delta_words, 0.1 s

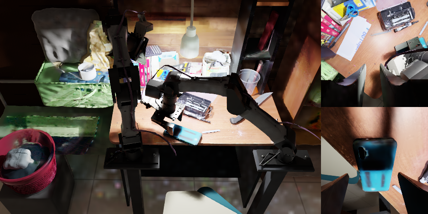R 59 980 837, -6 100 4, 44 -1 90, 87. L -77 735 983, 59 70 40, 65 -12 -75, 24. Camera 1033, 0 72 70, 100 0 0

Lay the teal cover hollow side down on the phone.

R right 2 up 20 away 2 tipaway 1 tipleft 2 open 1 L right 0 open 1
